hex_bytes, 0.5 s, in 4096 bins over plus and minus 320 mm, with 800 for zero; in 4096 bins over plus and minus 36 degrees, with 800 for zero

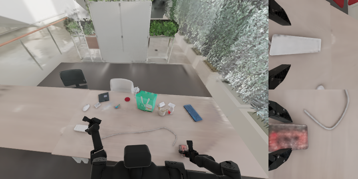R 531 1262 293, 1 91 41, 100 1 -4, 75. L -584 1202 545, -67 73 9, 13 0 99, 108. Camera 1299, -1 71 70, 100 1 0

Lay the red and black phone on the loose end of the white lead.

A9272B9077FE8008027EB800800800800800800000
